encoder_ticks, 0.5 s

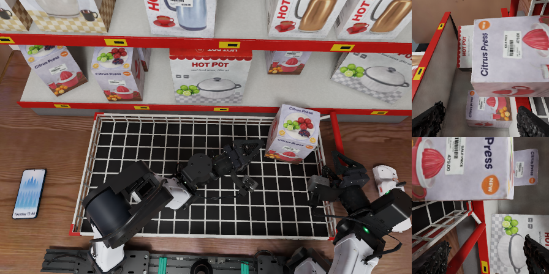R joints -46 54 19 5 -55 -109, 269 -332 186, 93 20 -29, 31 -5 95, 62. L joints -48 113 40 77 15 92, 304 -135 182, 48 -88 4, 8 0 -100, 62. Camera 21 4 864, 41 0 -91, 3 -100 1
1528,2658,2263,2102,1417,813,62,1505,3338,2498,2921,2217,3096,62

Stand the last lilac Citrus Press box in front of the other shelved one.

1637,2917,2301,2357,1489,900,62,1556,3489,2674,2896,2272,3094,62
